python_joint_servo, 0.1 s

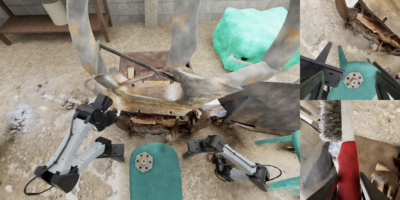R joints -128 190 81 -6 -58 29, -2 -548 183, 81 -35 -48, 9 87 -48, 30. L joints -22 48 56 -85 0 -50, 123 260 680, 21 -8 -97, 44 -88 17, 74. Camera -160 48 1379, 52 -3 -86, -5 -100 0
right.servo_j([-2.229, 3.317, 1.417, -0.098, -1.017, 0.502])
right.gripper.move(0.030)
left.servo_j([-0.390, 0.840, 0.969, -1.476, 0.000, -0.867])
left.gripper.move(0.074)

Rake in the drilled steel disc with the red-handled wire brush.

right.servo_j([-2.235, 3.297, 1.417, -0.094, -0.996, 0.504])
right.gripper.move(0.000)
